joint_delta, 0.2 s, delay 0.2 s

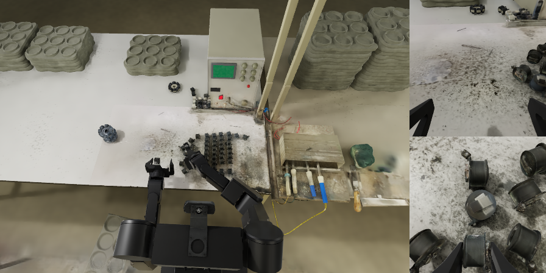R joints -36 1 58 -73 -29 -17 57, 497 87 31, 48 34 -81, 59 -81 1, 27. L joints -3 -6 2 105 4 0 -31, 453 233 93, 95 1 -32, 0 -100 -2, 99. Camera -95 -35 1268, 51 3 -86, 3 -100 -1

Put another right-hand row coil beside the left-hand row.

R505495503514497503497485
